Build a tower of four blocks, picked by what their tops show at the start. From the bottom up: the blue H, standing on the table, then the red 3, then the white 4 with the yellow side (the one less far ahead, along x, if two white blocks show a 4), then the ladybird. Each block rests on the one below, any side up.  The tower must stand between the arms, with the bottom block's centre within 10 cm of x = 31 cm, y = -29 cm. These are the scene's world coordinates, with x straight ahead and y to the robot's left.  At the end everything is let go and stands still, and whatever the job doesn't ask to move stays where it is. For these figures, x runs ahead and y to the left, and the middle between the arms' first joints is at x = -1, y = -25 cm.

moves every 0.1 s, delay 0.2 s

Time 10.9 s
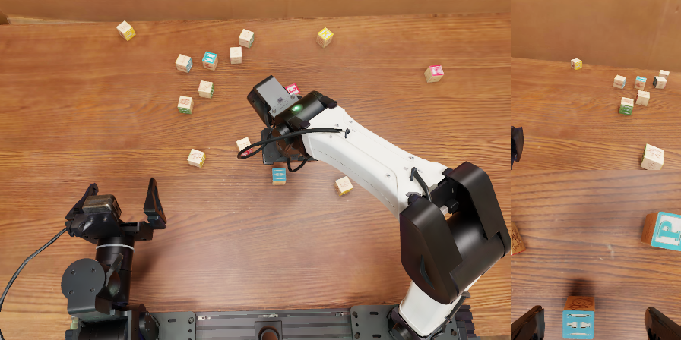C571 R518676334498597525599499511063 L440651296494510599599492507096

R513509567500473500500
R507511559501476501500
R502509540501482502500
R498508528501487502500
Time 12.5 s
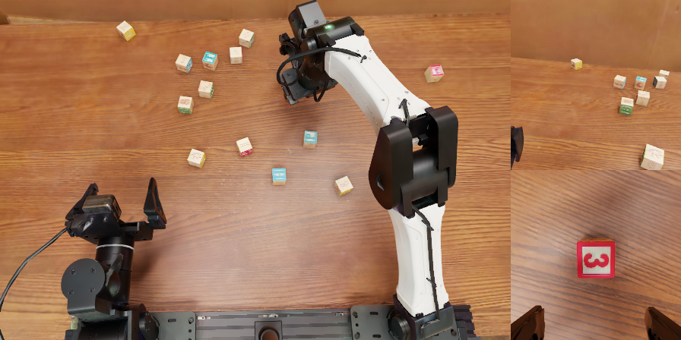C571 R523682361490597522591500541063 L440651296494510599599492507096

R498501507502500500500
R496502513504500501500
R494513517506499502500
R493523519507499503500
R496530511504499502500
R500538500
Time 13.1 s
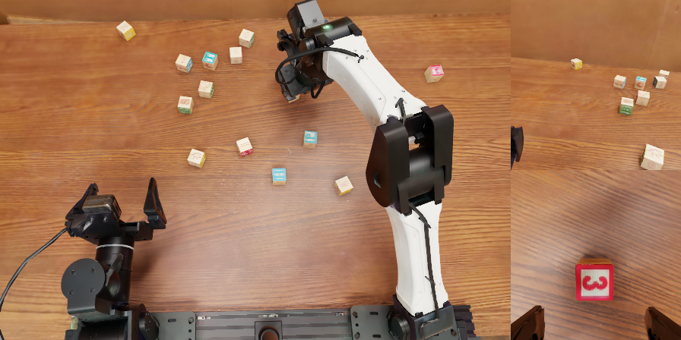C571 R521683368487594530591499542063 L440651296494510599599492507096

R501535495496499499500
R501526494496499499500
R501516495
R501510496
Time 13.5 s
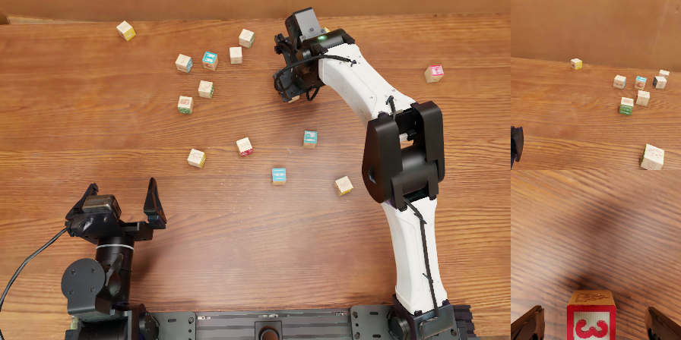C571 R520692369486595529590500543063 L440651296494510599599492507096

R501508497
R501508496
R501508496
R501508496
R502507496
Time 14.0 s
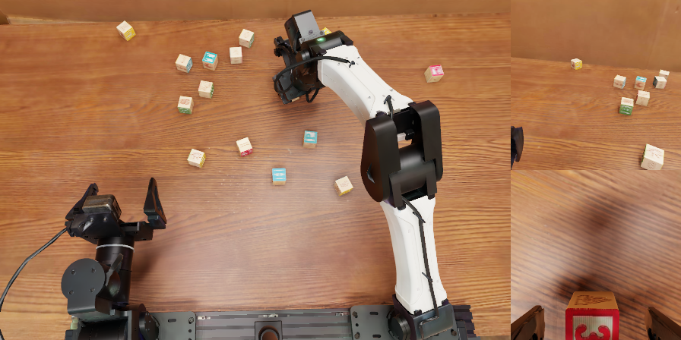C571 R520693369486595529590500543063 L440651296494510599599492507096

R501505497
R501503498
hold
hold
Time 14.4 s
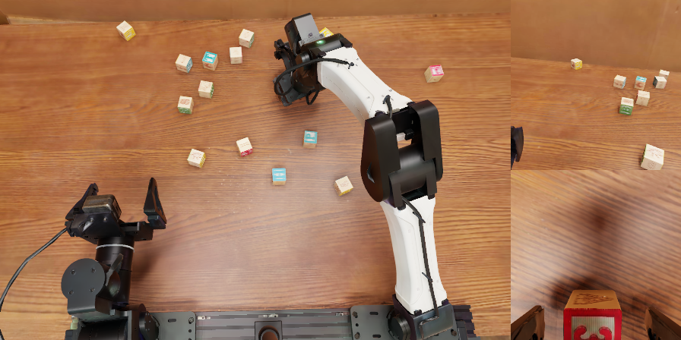C571 R521694368486595528590500543063 L440651296494510599599492507096

hold
hold
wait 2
R500499500501500500460
R500499500501500500460
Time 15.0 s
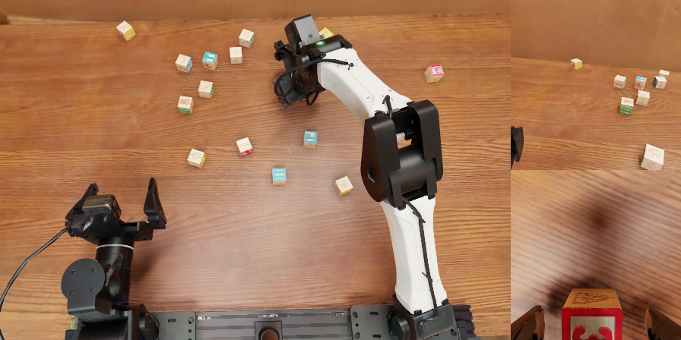C571 R521695368486595528590500543053 L440651296494510599599492507096

R500498500500500500476
R500496500500500500490
R500496501501500500490
R499496501501500500490
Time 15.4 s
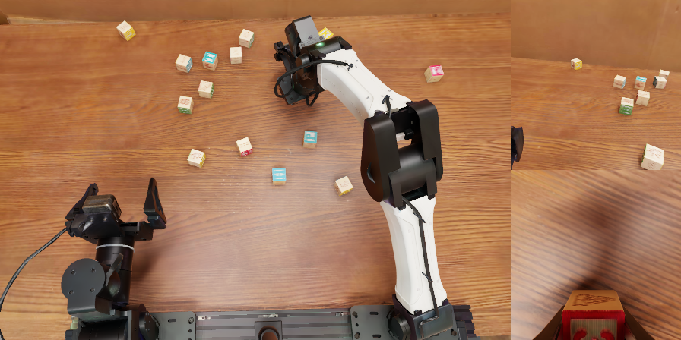C571 R521695368486595528590500543029 L440651296494510599599492507096

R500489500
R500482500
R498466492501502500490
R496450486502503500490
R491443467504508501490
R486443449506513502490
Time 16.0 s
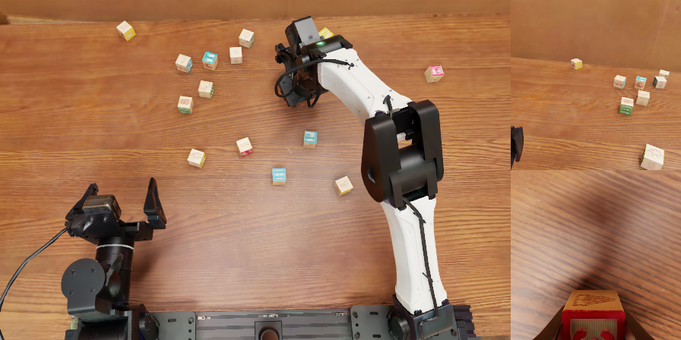C571 R522693364488596523590501543028 L440651296494510599599492507096

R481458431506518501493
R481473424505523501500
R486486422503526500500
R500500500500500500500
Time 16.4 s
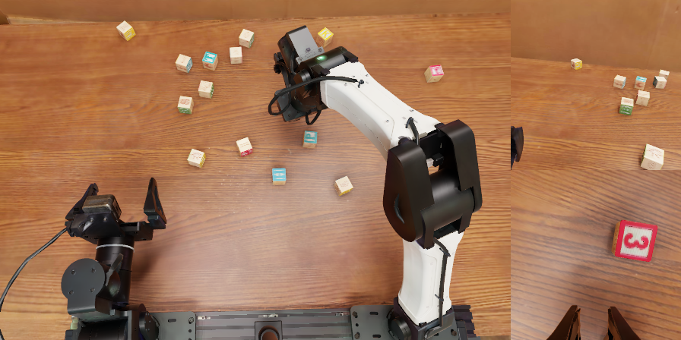C571 R517681338491596527595500531019 L440651296494510599599492507096

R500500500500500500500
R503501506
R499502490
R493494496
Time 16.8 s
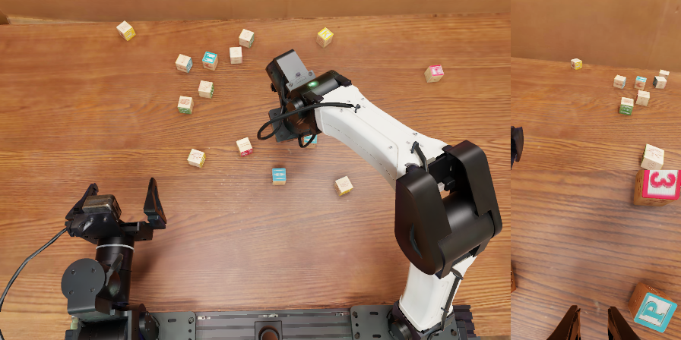C571 R518682335493597525596500528019 L440651296494510599599492507096

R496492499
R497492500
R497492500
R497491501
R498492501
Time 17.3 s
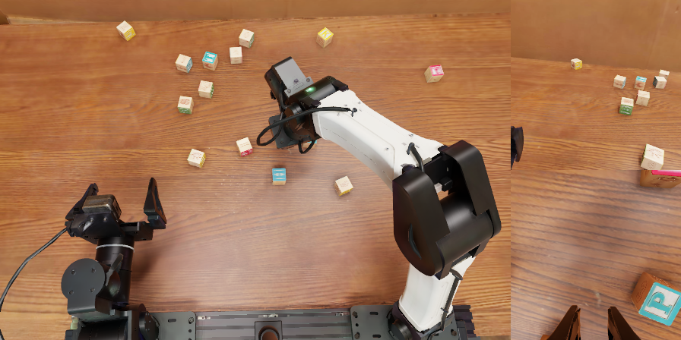C571 R517683334493597524596500529019 L440651296494510599599492507096

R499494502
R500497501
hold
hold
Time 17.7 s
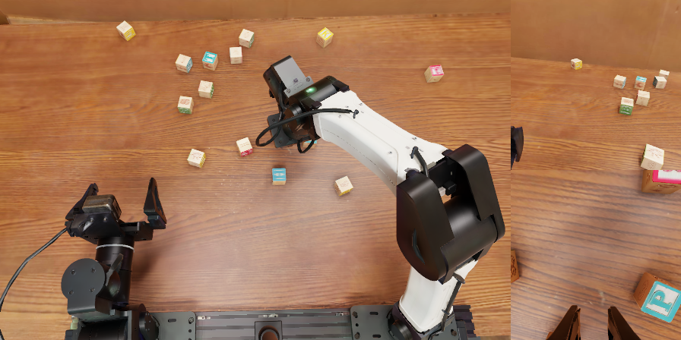C571 R516681334492596526596500529019 L440651296494510599599492507096

hold
hold
R502499507500500500507
R504498514500501500507
R510490531499502500525
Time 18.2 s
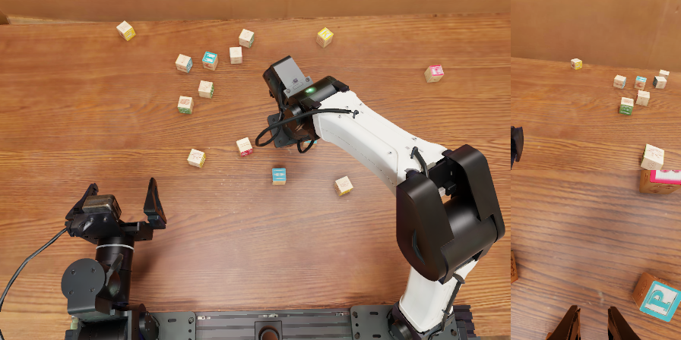C571 R516681334492596526596500528022 L440651296494510599599492507096

R515483547498503499522
R517494555498503499524
R514509551497501499514
R508522534496499499510
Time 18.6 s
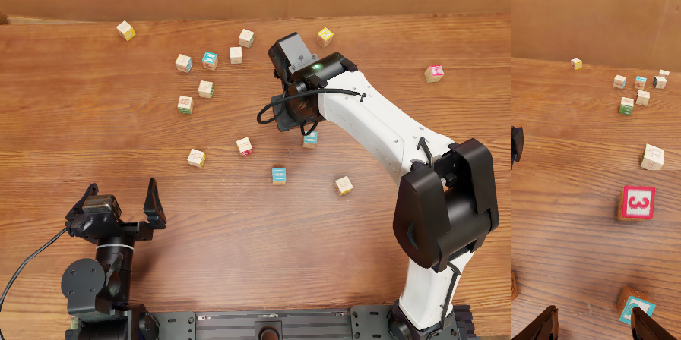C571 R519672346494596529597499523053 L440651296494510599599492507096

R503525522496498499500
R501521511496497500500
R500515507496497500500
R501513505496498500500
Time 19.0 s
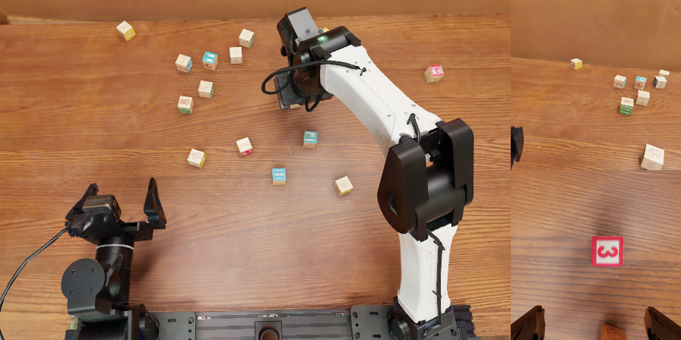C571 R521676354495596528597498523063 L440651296494510599599492507096

R501513504496498501500
R501515503496499501500
R502515502496499500500
R502513502496499500500
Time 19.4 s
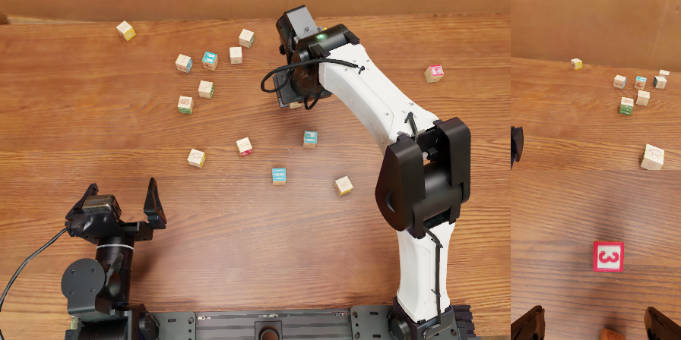C571 R521676355495596528597498523063 L440651296494510599599492507096

R500507501
R499501501
hold
hold
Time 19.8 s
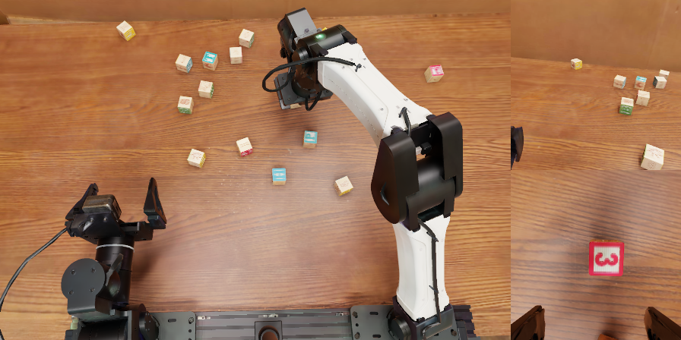C571 R522679356495597524597499524063 L440651296494510599599492507096

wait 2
R502500508
R504500515
R505516520500502500500
R505533518498502499500
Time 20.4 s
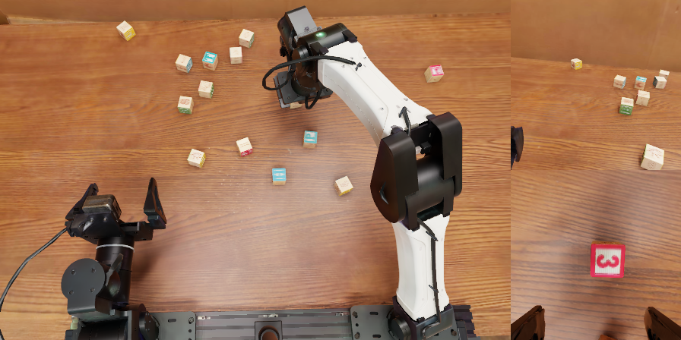C571 R521678358494597525597499524063 L440651296494510599599492507096

R502542512497502499500
R499541508
R499527506
R500519502
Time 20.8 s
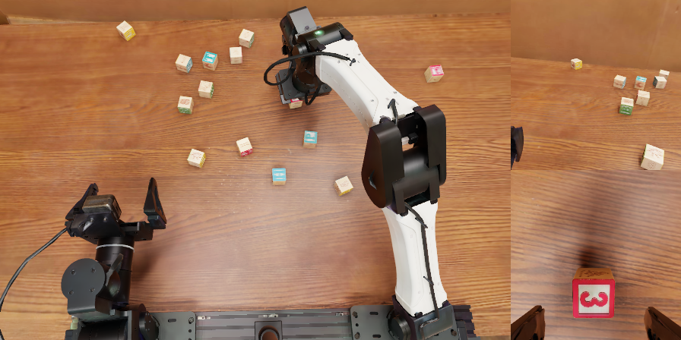C571 R523689363496597523597499522063 L440651296494510599599492507096

R501514499
R502513497
R503513496
R502512496
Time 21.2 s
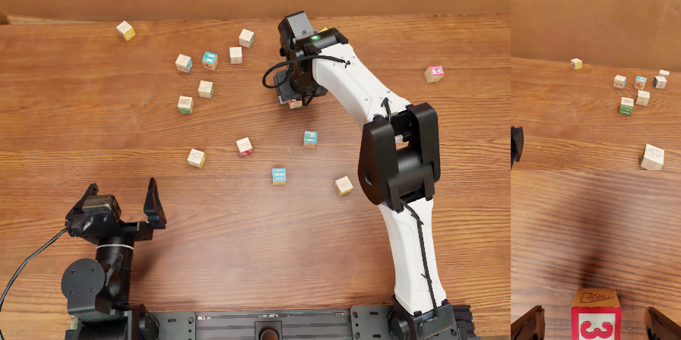C571 R522691364495597525597500522063 L440651296494510599599492507096

R502511496
R502511496
R502511496
R502509496
R502505497
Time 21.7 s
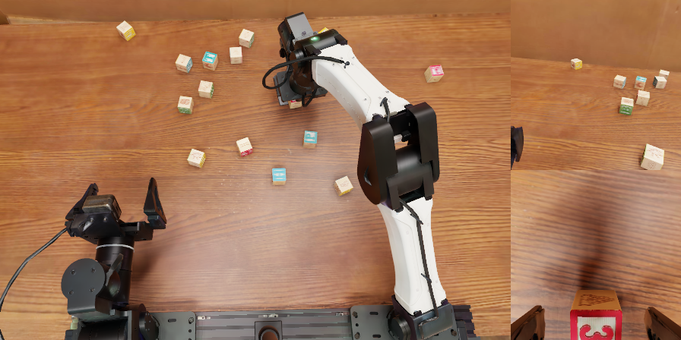C571 R522693364495597524597499522063 L440651296494510599599492507096

R501502499
hold
hold
hold
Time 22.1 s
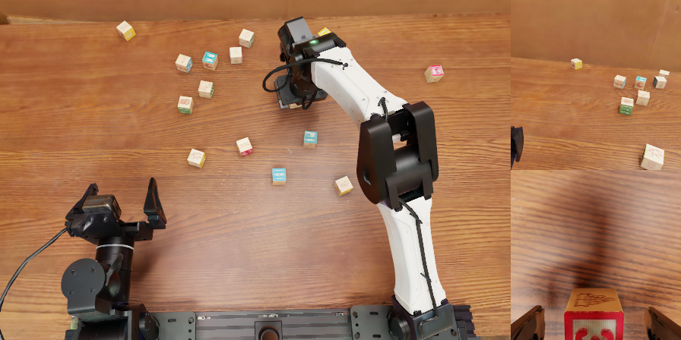C571 R522694363496597523597499522063 L440651296494510599599492507096

hold
R500499500500500500460
R500499500500500500460
R500499500500500500476
R500499500500500500490
R500499500500500500490
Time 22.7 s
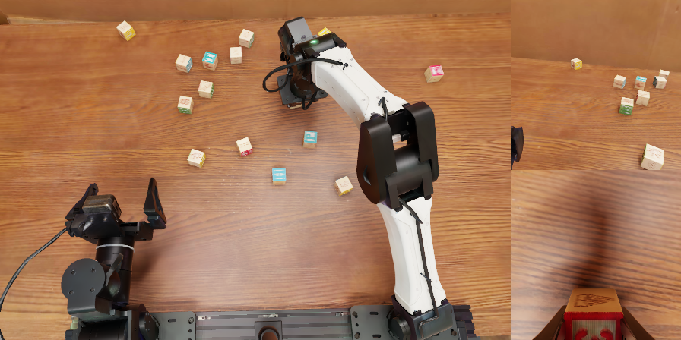C571 R522694363496597523597499522029 L440651296494510599599492507096

R500499500500500500490
R500492500
R500485500
R498470494
R495454490
R489446474505503502490
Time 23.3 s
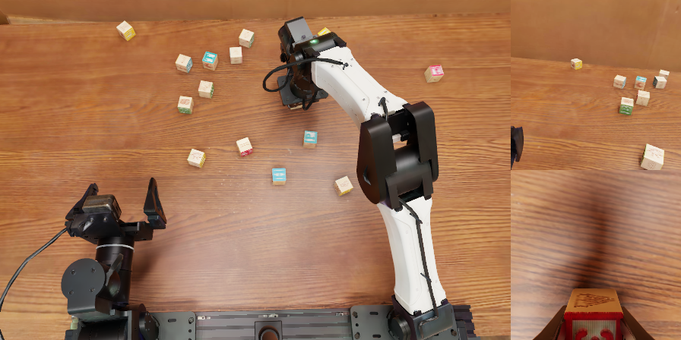C571 R523694362497598520597499522029 L440651296494510599599492507096

R484438458507505503490
R477444440508508503490
R475457431508510502490
R479475427506512501490
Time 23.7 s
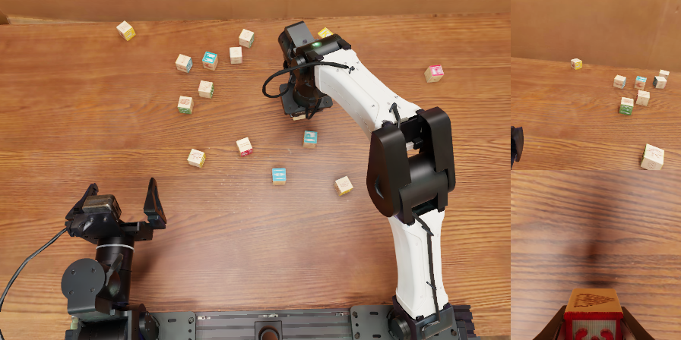C571 R521684347497598518598500519029 L440651296494510599599492507096

R484485428505513500490
R489488441505513500490
R491488452506512501490
R494488471507509501490
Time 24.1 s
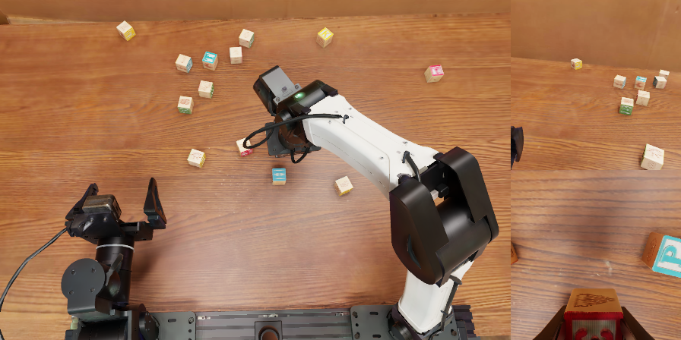C571 R515682321500598518599498511029 L440651296494510599599492507096

R497489482507507501490
R498488494506505501490
R499486500506503501490
R499484503506502501490
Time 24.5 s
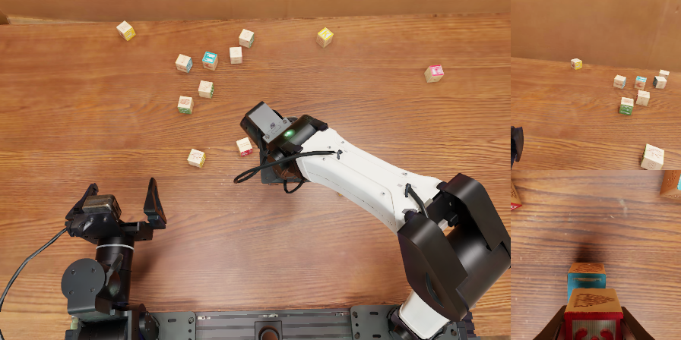C571 R513683312501598519600498504029 L440651296494510599599492507096

R499484503506501501490
R498484503506500501490
R498484502506500501490
R499487502505500501490
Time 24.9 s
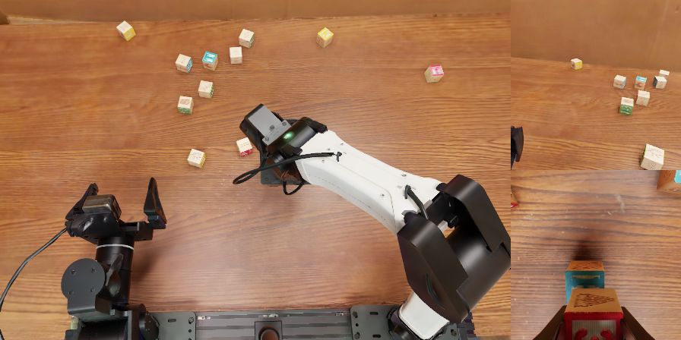C571 R514683312501598520600498502029 L440651296494510599599492507096

R500493501
hold
hold
hold
